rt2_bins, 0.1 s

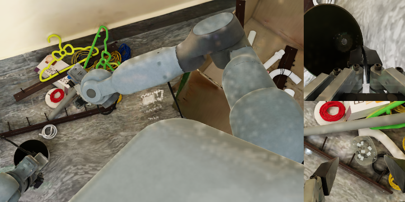R 540 -165 98, 40 1 -91, 2 -100 -1, 67. L 458 107 98, 24 -28 -93, -97 -8 -23, 3. Camera 58 -1 1202, 25 -27 -93, -72 -69 0

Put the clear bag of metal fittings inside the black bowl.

0 128 128 128 128 128 128 83 128 129 128 128 128 128 255
